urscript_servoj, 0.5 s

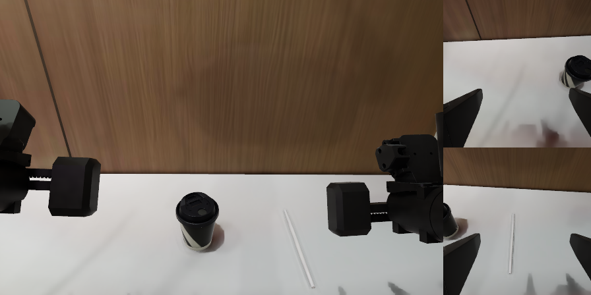R joints 8 67 61 -29 2 2, 362 -206 248, 82 8 -57, 9 -100 -1, 86. L joints -1 69 73 -44 1 1, 348 240 281, 77 -3 -64, -4 -100 0, 86. Camera 35 30 541, 84 -5 -53, -3 -100 4
servoj([0.1407, 1.1747, 1.0675, -0.5022, 0.0349, 0.0356]) # right
rq_move(0) # right
servoj([-0.0221, 1.1975, 1.2791, -0.7707, 0.0108, 0.0115]) # left
rq_move(0) # left

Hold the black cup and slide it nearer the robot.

servoj([0.1977, 1.1876, 0.9740, -0.3600, 0.0394, 0.0516]) # right
